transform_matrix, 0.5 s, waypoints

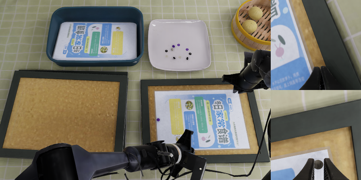R 391 -351 39, 8 -1 -100, -16 -99 -1, 9. L 171 -179 25, 20 -55 -81, -86 30 -41, 0. Camera 3 -7 866, 41 1 -91, 2 -100 0
right matrix: 0.984 -0.160 0.083 0.391 -0.160 -0.987 -0.005 -0.351 0.082 -0.008 -0.997 0.039; gripper: 0.009
left matrix: -0.472 -0.859 0.199 0.171 -0.782 0.303 -0.545 -0.179 0.408 -0.413 -0.814 0.025; gripper: 0.000

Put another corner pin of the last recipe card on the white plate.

right matrix: 0.941 0.048 0.334 0.553 0.041 -0.999 0.026 -0.263 0.334 -0.011 -0.942 0.067; gripper: 0.000
left matrix: -0.467 -0.863 0.192 0.170 -0.793 0.313 -0.522 -0.175 0.390 -0.396 -0.831 0.018; gripper: 0.001
